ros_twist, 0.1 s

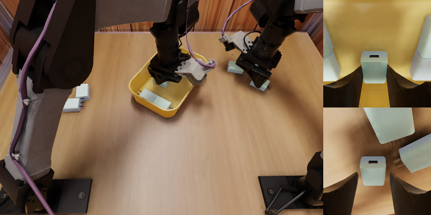R 329 -281 27, 2 0 -100, 80 -59 2, 50. L 335 27 26, -10 -14 -99, -83 55 1, 34. Camera -59 40 504, 51 -1 -86, -2 -100 1

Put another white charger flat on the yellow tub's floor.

right_twist: {linear: {x: -0.004, y: -0.001, z: -0.003}, angular: {x: 0.00, y: 0.00, z: 0.00}}
right_gripper: {position: 0.050}
left_twist: {linear: {x: 0.000, y: 0.000, z: 0.000}, angular: {x: -0.01, y: 0.01, z: 0.03}}
left_gripper: {position: 0.022}
